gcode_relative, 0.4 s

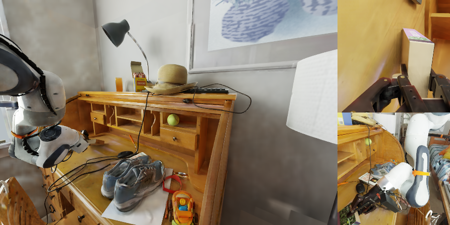R 563 275 83, 55 66 -52, 32 40 86, 29. Camera 311 -596 437, 78 59 -19, 61 -80 1

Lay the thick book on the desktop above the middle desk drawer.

G91 G1 X-0.1 Y0.2 Z-0.5 A0.0 B0.0 C0.0 S0.0
